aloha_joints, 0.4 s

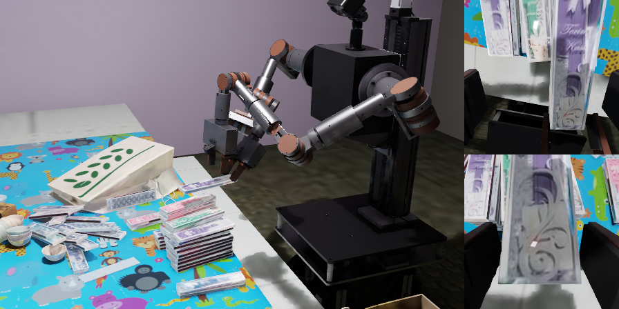R joints -52 104 45 -95 -11 103 44, 440 22 230, 62 12 -77, 20 -98 1, 49. L joints -147 -103 138 -75 -33 117 -83, 501 69 290, 10 1 -100, 21 -98 1, 72. Camera 1034 1674 946, -32 -88 -34, -94 34 0
[-2.560, -1.792, 2.408, -1.317, -0.577, 2.037, -1.443, 1.00, -0.903, 1.812, 0.788, -1.652, -0.186, 1.794, 0.770, 0.68]

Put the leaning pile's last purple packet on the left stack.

[-2.558, -1.784, 2.435, -1.306, -0.597, 2.013, -1.460, 0.99, -0.867, 1.850, 0.726, -1.596, -0.159, 1.783, 0.831, 0.54]
